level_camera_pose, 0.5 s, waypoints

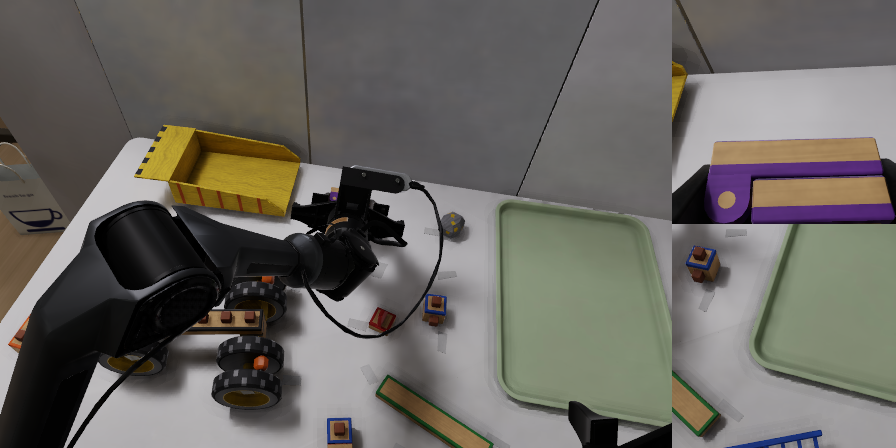R 276 477 157, -7 70 71, 100 1 9, 100. L 21 603 522, 5 49 87, 99 12 -12, 63. Camera 693, 0 78 62, 100 0 0
R569619289493570571600501509100 L505651381505549587599512488063

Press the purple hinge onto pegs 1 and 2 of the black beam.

L517641365542552575570535437022
